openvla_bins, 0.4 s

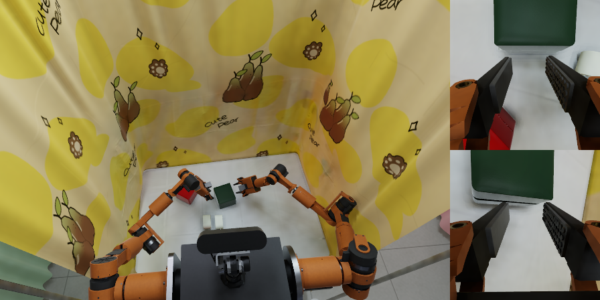R 68 214 1530, -45 24 86, -31 -95 10, 38. L -82 245 1505, 33 43 84, 36 77 -53, 38. Camera 1481, -3 -57 -82

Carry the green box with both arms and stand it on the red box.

130 128 129 128 128 128 140 130 129 129 128 132 130 141
